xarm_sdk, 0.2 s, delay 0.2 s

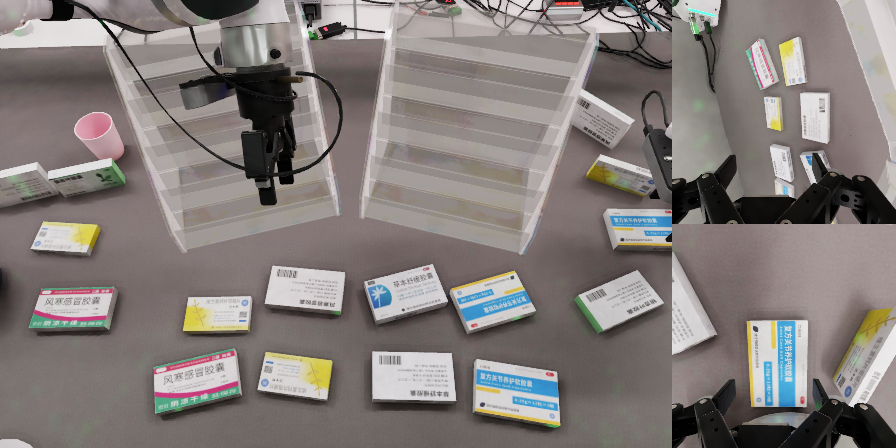R 424 -556 51, -1 0 -100, 100 -5 -1, 88. L 365 104 238, -60 -6 -80, 80 -16 -58, 89. Camera -23 2 799, 52 3 -86, 0 -100 -4
right.set_servo_cartesian([424.3, -556.4, 51.2, -179.3, -0.1, 87.4])
right.set_gripper_position(848)
left.set_servo_cartesian([365.5, 103.6, 238.0, -144.1, 8.5, 84.5])
left.set_gripper_position(850)

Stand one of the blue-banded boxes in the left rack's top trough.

right.set_servo_cartesian([425.7, -559.3, 54.6, -179.9, 0.2, 88.1])
left.set_servo_cartesian([356.4, 72.1, 229.3, -141.4, 6.0, 90.1])
